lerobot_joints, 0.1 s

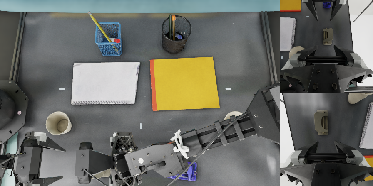R joints 18 35 -14 -7 52 20, -151 73 56, 1 30 -95, 100 3 2, 64. L joints -57 -14 63 70 36 -116, -158 227 81, -3 -67 -74, -100 0 3, 64. Camera -160 -8 785, 28 3 -96, 1 -100 -2
{"right_j1.pos": 18.3, "right_j2.pos": 34.7, "right_j3.pos": -13.7, "right_j4.pos": -7.5, "right_j5.pos": 52.1, "right_j6.pos": 19.9, "right_grip.pos": 99, "left_j1.pos": -57.1, "left_j2.pos": -14.5, "left_j3.pos": 63.0, "left_j4.pos": 70.4, "left_j5.pos": 36.1, "left_j6.pos": -115.5, "left_grip.pos": 99}

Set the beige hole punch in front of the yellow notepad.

{"right_j1.pos": 19.4, "right_j2.pos": 35.3, "right_j3.pos": -16.4, "right_j4.pos": -8.0, "right_j5.pos": 52.0, "right_j6.pos": 21.7, "right_grip.pos": 100, "left_j1.pos": -59.8, "left_j2.pos": -10.1, "left_j3.pos": 62.7, "left_j4.pos": 72.0, "left_j5.pos": 37.6, "left_j6.pos": -119.7, "left_grip.pos": 100}
